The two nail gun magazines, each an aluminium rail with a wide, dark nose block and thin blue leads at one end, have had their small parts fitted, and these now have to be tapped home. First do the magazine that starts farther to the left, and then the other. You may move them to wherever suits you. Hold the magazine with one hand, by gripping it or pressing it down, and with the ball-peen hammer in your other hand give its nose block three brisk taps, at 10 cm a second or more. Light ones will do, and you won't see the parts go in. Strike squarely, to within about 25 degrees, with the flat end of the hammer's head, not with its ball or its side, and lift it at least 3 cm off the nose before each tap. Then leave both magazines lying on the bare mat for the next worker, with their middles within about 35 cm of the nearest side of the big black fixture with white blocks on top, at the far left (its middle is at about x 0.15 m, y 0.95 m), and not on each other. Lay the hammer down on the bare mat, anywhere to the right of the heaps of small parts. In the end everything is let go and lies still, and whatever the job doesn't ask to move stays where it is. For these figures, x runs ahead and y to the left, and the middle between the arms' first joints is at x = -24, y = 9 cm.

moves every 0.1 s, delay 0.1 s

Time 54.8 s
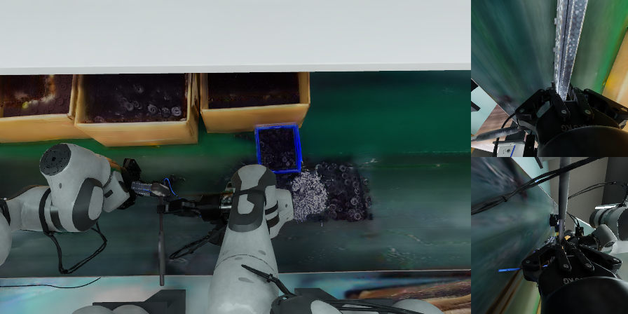C578 R447746266402520499480402510011e516629201 L432761281524597496516500599033e397608215

R491470502518497497490e508482476
R490462499518496499490e511480475
R500497498502500499490
R507526498487503500490
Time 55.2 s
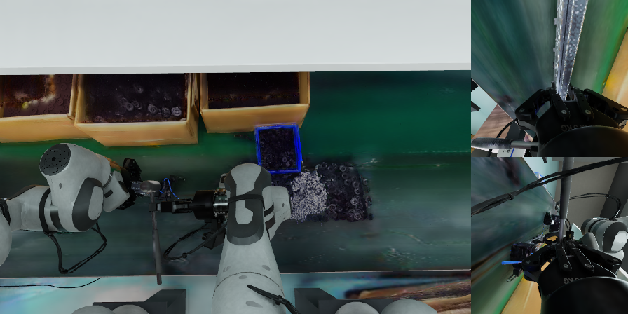C578 R444735266402522499479403490011e518625197 L432761281524597496516500599033e397608215

R512542502483504500490
R508537503484504501490
R497504502498501500490
R493483502511498498490
